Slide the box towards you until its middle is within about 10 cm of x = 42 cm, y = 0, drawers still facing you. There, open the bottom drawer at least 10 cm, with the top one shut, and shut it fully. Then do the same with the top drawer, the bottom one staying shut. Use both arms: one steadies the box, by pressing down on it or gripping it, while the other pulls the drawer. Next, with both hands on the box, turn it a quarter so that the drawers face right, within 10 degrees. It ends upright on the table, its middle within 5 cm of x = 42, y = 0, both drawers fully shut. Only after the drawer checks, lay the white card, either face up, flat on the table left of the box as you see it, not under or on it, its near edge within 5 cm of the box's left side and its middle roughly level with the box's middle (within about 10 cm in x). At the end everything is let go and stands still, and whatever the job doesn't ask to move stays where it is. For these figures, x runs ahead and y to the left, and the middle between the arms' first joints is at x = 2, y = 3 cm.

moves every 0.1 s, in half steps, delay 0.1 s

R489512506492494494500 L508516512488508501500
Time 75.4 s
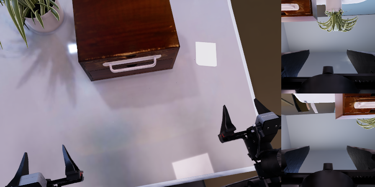C576 R573651284477517596403495477090 L446642251479510597402494479091

R480526511484488491500 L516530523477514503500
R463524523480478487500 L529532543469526501500
R453516532480472487500 L535528559466532502500
R447508546483468488500 L535524579471538502500
R443506558485466489500 L532522591473540501500
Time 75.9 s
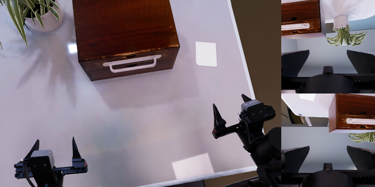C576 R567659288467537587406499465090 L450652260493535593400491495091

R440514572489466491500 L527528606480540500500
R438522580492466492500 L522536617486540498500
R437540588494466495500 L516554621490538498500
R434552593495466496500 L513566622495538498500
R436570590499468497500 L511584612497536497500
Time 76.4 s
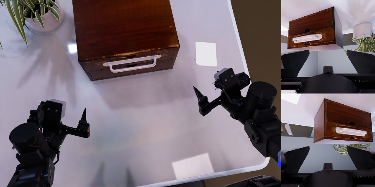C576 R554667306450551570418499443090 L454664286520552583403496526091

R438582584500468500500 L508594604500534496500
R448586569502472501500 L506594584502530495500
R454584554502476501500 L507592567504528495500
R467568534501482503500 L507572543503522497500
R474552519501486503500 L507556527503516497500
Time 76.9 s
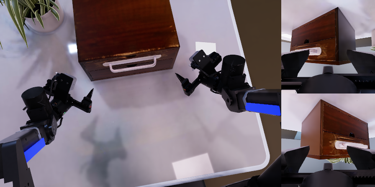C576 R542687325438552559431499428090 L455686308539552576411499546091

R484528506501492503500 L508528512503510497500
R492514499 L505514502
R494508495 L505504498
R494510493 L506508496
R494512493 L506510496
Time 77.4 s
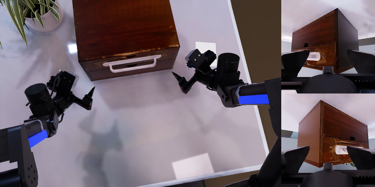C576 R540691327436551557433500425090 L455690311543550575414498550091

R496508494 L506510496
R497504497 L507510494
R497502497 L507508494
R497502497 L507508494
R499504497 L507510494
R499504497 L507510494
L505508494
R499504497 L505510494
L507510494
L507510494
L507508494
L507508494
L507510494
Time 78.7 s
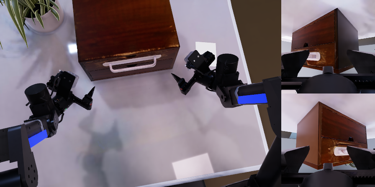C576 R540692326435551556434499425090 L455690311543550575414498550091

L507510494
L507508494
L507508494
L505510494
L505510494
L507510494
L507508494
R489500526 L508508521
R478500549 L510510546
R471500566 L512512567
R471506570 L512518571495500498500
R472508553 L518518554492500499500
R472508533495502498500 L524520535492500499500
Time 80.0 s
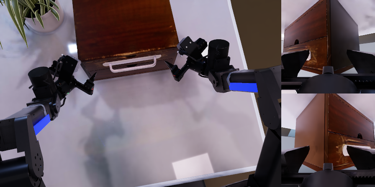C576 R533691339434550556435500424090 L456689325543549576414496551091

R456502496494490504500 L556514507493512490500
R440494469492478512500 L583510485495524482500
R419486440491464520500 L605502470495536476500
R391478416489450526500 L644494457498552471500
R399478407491448525500 L643496439497548472500
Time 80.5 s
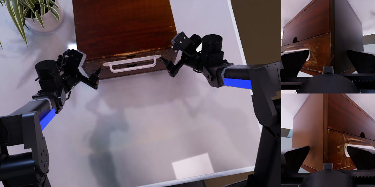C576 R529691342433550555436499423090 L460689329545549575414499552091

R410478397491446525500 L645496420496544474500
R424476381491442525500 L649498391494542473500
R436474369490438526500 L654498376493540473500
R444472366491436529500 L654496371494538473500
R448470367491436529500 L652494375495534476500
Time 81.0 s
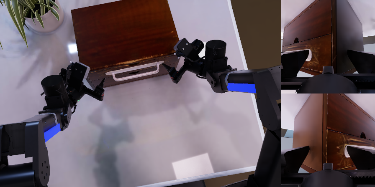C576 R532691335431551552439499420090 L464690316539549578411499545093

R449468368491436529500 L646490379499534478500
R453466370493438530500 L640488383501532478500
R455464370492438532500 L636484387503530477500
R457464371492440532500 L629478393505528478500
R457464376491442531500 L624476404505528478500
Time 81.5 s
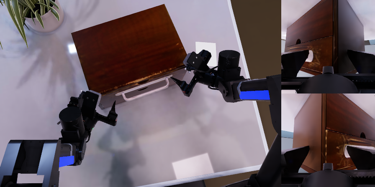C576 R538691322425551543449499414090 L474690294531550581407500536093

R458464378488446532500 L617474414507528479500
R455464390488450532500 L608470434509530480500
R451464399488452532500 L599468450511532481500
R445464412490456533500 L590468470510534483500
R442464419490458533500 L584468483510536483500
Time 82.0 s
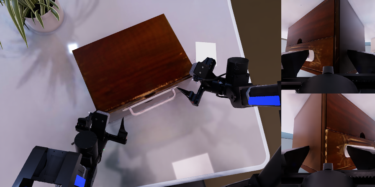C576 R542691314422551537457500410090 L480690281525549583404501529093

R441462426489460535500 L582470488510538483500
R439462425487460534500 L582470488510538483500
R439462425487460534500 L581470490510538483500
R439464425487460534500 L581470490510538483500
R439462425487460534500 L582470488510538483500
R439462425489460535500 L582470488510538483500
R457472444490470526460 L553478495508528488500
R475480463492478518460 L527488499504518495500
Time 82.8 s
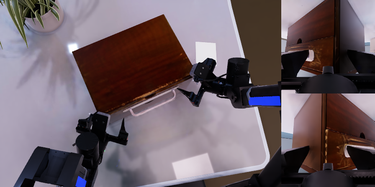C576 R542691314422551537457500410085 L480690280525549583404501528093

R488490477495486511465 L503496503502508501500
R502502496497498503474 L479502508499498506500
R509504489496500498478 L478486505495496506500
R518504484494502493482 L483474494489496506500
R523506462492500488489 L490446483480500506500
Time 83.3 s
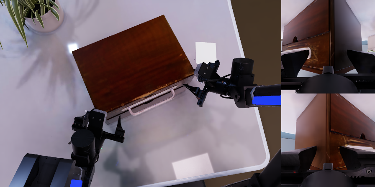C576 R546691314423552537457500410051 L477686282522550584404498527091

R528506442490498487500 L492426474473500507500
R518508445481512498500 L495424478468500508500
R503510458474528508500 L494440480464500508500
R490510469469544517500 L495466498471516522500
R485504480467554520500 L498484514480534535500
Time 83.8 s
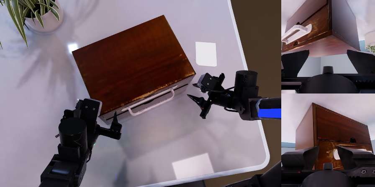C576 R549694302427558537448488416044 L475665282519563575404496528091

R482504481465558524500 L502496534489548543500
R481504483465560524500 L507496549494556548500
R481506483465562524500 L507498558496558549500
R481508483465562524500 L507498562496560549500
R481508483465562524500 L507500562496560549500
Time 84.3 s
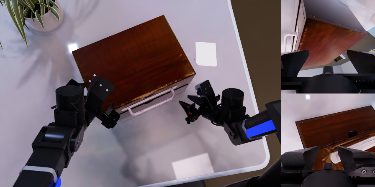C576 R542696294436559549424458451044 L475662294520574564427468560091

R481508483465562524500 L507502562496560549500
R481510485465562524500 L506502560494560548500
R480512487467564525500 L504504559493558550500
R469514486471562531500 L504504559495558550500
R460516487477562538500 L506508560493558550500
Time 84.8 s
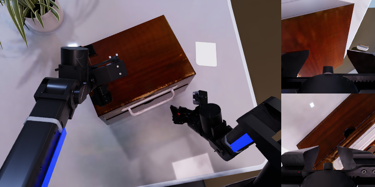C576 R534699288447563557424435501044 L475659311517582555477448583091

R452514490479562541500 L504514550492556547500
R450510495480562544500 L504518539493552545500
R454510499481560542500 L504532526493536530500
R460512502482560540500 L504542519493522516500
R470512508491548531500 L501556507493510506500
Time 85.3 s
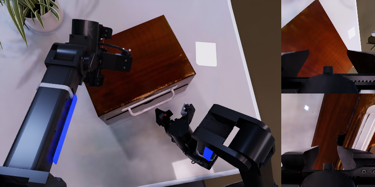C576 R519703285454557568457419540044 L475660323509586550524449583091

R478514514501536522500 L503562499495504502500
R489508530512526516500 L501562492493502501500
R491500540520520513500 L503560488489500500500
R500496529515512507500 L504542491491500500500
R509496515509508500500 L505526494494500499500
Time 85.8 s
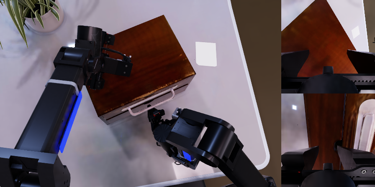C576 R512705289459547578481412543044 L475669323508588547528453584091

R512498508504506495500 L505524494494502499500
R513502506502504495500 L503524493494502499500
R512502503 L505524494495502498500
R510502502 L505524494493500497500
R510502502 L504524491492500499500
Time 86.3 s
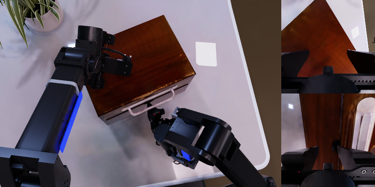C576 R512704290459545580483411541044 L475669324507588548528452583091

R510502502 L504524491492500499500
R512502503 L504524491492500499500
R510502502 L504524491492500499500
R509502504 L504524491492500499500
R509502504 L504524491492500499500
R512502503 L505524489492500499500
R512502503 L504524491493500497500
R510502502 L504524491493500497500
R510502502 L504524491492500499500
R512502503 L504524491493500497500
R512502503 L504524491493500497500
R509502504 L504524491493500497500
R509502504 L504524491493500497500
R510502502 L504524491493500497500
R512502503 L504522491494502499500
